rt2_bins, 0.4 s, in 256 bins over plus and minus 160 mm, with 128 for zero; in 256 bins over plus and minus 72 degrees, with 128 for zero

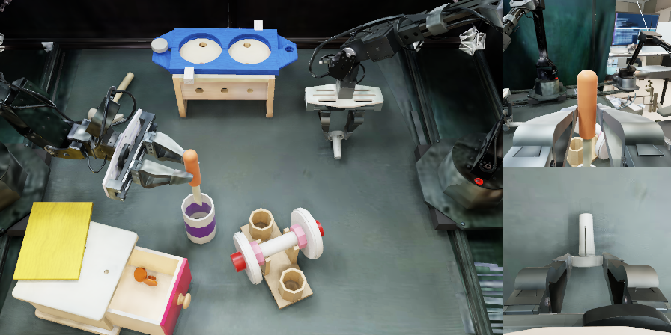R 125 -217 33, -11 1 -99, 1 100 0, 31. L -81 66 217, -27 -96 0, -96 27 0, 20. Camera -500 -11 857, 55 -3 -84, -2 -100 2

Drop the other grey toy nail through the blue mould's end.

0 129 130 159 132 114 135 184 128 128 120 128 128 126 232
